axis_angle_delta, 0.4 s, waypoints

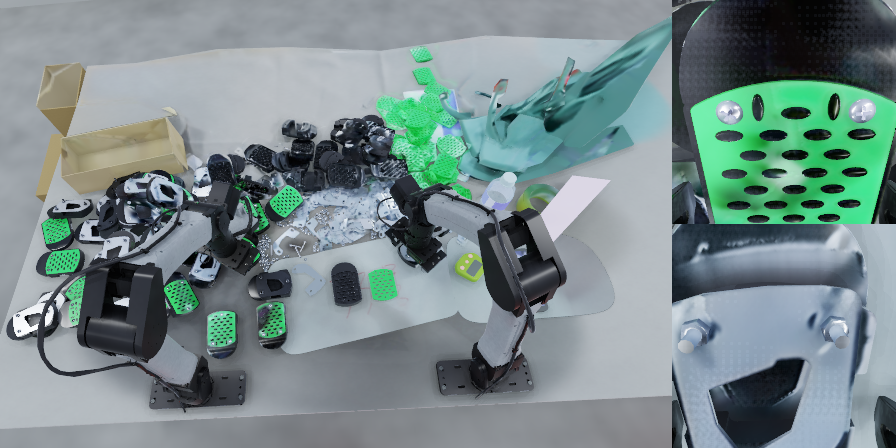R 290 -189 14, -3 -1 -100, -78 -63 3, 94. L 289 250 45, 9 2 -100, -48 -88 -6, 86. Camera -103 11 924, 47 -1 -88, -4 -100 -1

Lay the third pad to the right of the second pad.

right position: 0.6 0.2 -0.4; rotation: 0.31 -0.95 0.00 1.3; gripper: 7.5
left position: -0.3 -0.2 -0.1; rotation: 0.07 -1.00 -0.01 0.9; gripper: 7.5
